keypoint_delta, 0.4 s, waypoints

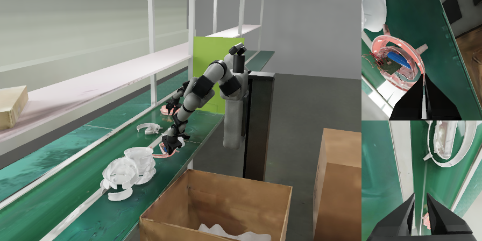R -69 736 2151, -28 95 11, -90 -30 32, 25. L -59 769 1593, -15 95 26, 59 30 -75, 2. Camera 829, 0 34 94, 100 0 0

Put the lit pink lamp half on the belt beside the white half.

R500500500504501499496499502 L497498500495498505500501498
